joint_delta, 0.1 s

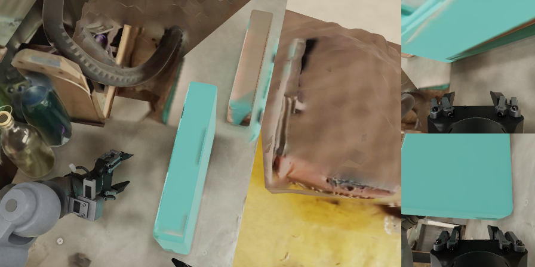R joints -29 27 -70 108 118 12 -34, 296 -17 74, 46 87 -19, 9 -26 -96, 46. L joints 64 -59 -18 -119 51 15 59, 479 147 95, 62 -31 -72, -76 2 -65, 68. Camera 146 -95 1024, 44 9 -89, 20 -98 0

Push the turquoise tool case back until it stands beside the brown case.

R500509502499500502508501 L500500500500500500500499
